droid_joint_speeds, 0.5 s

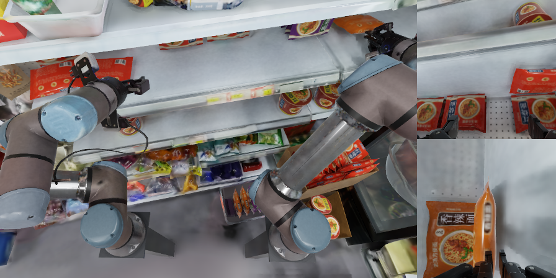R joints 40 -56 89 -175 -34 -122, 747 -654 52, 92 19 -34, -34 -7 -94, 12. L joints 11 -148 126 -86 -35 -69, 373 230 180, 84 -1 -55, 0 100 -1, 88. Camera -97 -25 678, 48 3 -87, 2 -100 -2

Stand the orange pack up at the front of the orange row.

[0.01, 0.03, -0.03, -0.11, 0.01, 0.10, 0.54, 0.00, 0.00, 0.00, 0.00, 0.00, 0.00, 0.00]
